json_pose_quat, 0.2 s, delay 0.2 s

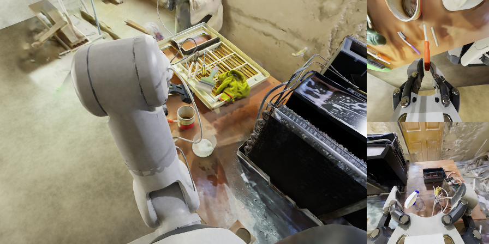R 457 -349 401, 93 26 -27, 26 -96 -1, 126. L 77 562 171, 4 6 -100, -5 -100 -6, 14. Camera -22 79 865, 20 52 -83, 93 -36 0
{"right": {"position": [0.457, -0.349, 0.401], "rotation": [0.083, -0.789, -0.104, -0.600], "gripper": 0.126}, "left": {"position": [0.077, 0.562, 0.171], "rotation": [0.029, -0.999, 0.027, -0.021], "gripper": 0.014}}

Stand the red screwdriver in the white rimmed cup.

{"left": {"position": [0.115, 0.582, 0.191], "rotation": [0.060, -0.987, 0.115, 0.093], "gripper": 0.000}}
